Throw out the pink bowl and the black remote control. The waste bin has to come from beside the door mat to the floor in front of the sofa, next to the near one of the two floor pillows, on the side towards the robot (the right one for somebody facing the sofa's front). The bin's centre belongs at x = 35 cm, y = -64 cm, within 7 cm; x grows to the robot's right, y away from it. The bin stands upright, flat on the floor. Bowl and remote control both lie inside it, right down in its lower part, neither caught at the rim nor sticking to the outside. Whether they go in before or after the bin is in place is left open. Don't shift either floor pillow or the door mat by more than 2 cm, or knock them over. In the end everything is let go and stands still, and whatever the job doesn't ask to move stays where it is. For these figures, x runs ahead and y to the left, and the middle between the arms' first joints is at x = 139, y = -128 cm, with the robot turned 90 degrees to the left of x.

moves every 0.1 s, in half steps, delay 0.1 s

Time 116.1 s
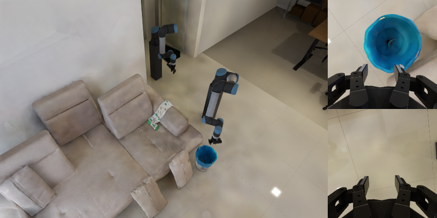C551 R534999864500600500451500587048 L633999558500600500401500490048

done
